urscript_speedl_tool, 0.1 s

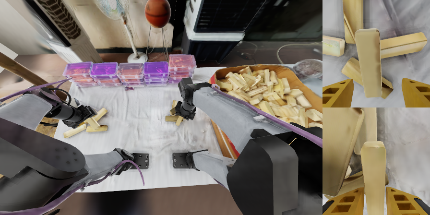R 121 497 177, 0 100 0, 87 0 -49, 21. L -389 463 149, -13 98 15, 74 -1 67, 53. Camera 554, 0 91 42, 100 0 0

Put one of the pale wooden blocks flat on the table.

speedl(in_tool([-0.041, 0.070, -0.053, -0.57, 0.39, -0.63]), a=5) # right
rq_move(233) # right
speedl(in_tool([0.000, 0.000, 0.000, 0.00, 0.00, 0.00]), a=5) # left
rq_move(112) # left
